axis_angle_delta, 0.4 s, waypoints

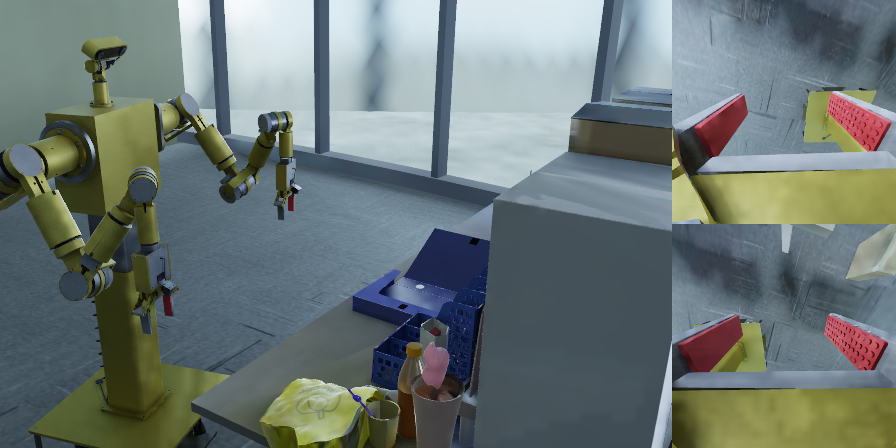R 412 -431 135, 2 0 -100, -3 -100 0, 83. L 401 432 129, -3 2 -100, 0 -100 -2, 83. Base. Camera 1286 -1716 941, -29 89 -34, 95 31 0

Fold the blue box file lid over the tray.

right position: 0.0 0.0 0.0
left position: -0.1 0.1 0.0
base: 0.6 0.9 0.0
